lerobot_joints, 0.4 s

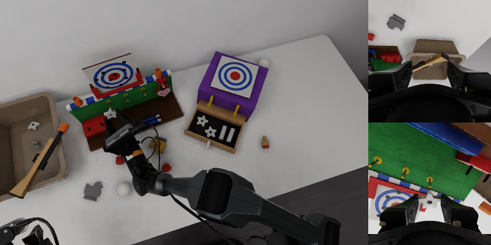R joints 54 149 -95 47 -64 -52, 473 112 112, 97 22 5, -19 90 -39, 40. L joints 13 42 -30 -3 46 2, 199 331 209, 61 12 -79, -17 99 2, 55. Camera 130 -7 767, 37 -11 -92, -30 -96 0
{"right_j1.pos": 54.4, "right_j2.pos": 148.6, "right_j3.pos": -95.5, "right_j4.pos": 47.0, "right_j5.pos": -64.3, "right_j6.pos": -52.4, "right_grip.pos": 40, "left_j1.pos": 13.3, "left_j2.pos": 41.5, "left_j3.pos": -30.2, "left_j4.pos": -2.7, "left_j5.pos": 46.0, "left_j6.pos": 2.4, "left_grip.pos": 55}

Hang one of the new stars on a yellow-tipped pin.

{"right_j1.pos": 53.5, "right_j2.pos": 149.9, "right_j3.pos": -98.0, "right_j4.pos": 47.3, "right_j5.pos": -63.1, "right_j6.pos": -53.0, "right_grip.pos": 34, "left_j1.pos": 13.3, "left_j2.pos": 41.5, "left_j3.pos": -30.2, "left_j4.pos": -2.7, "left_j5.pos": 46.0, "left_j6.pos": 2.4, "left_grip.pos": 56}
